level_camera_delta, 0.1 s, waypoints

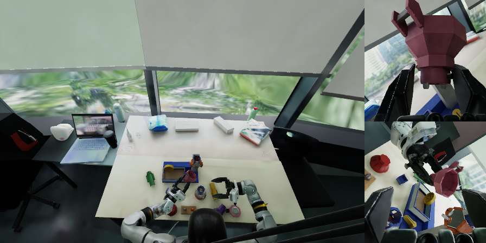R 162 813 332, -98 18 5, -11 -78 61, 72. L 29 846 392, 62 -23 75, 73 53 -43, 36. Camera 1016, 0 71 70, 100 0 0

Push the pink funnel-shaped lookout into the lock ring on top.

R492504514467507521501 L544491501511498465464
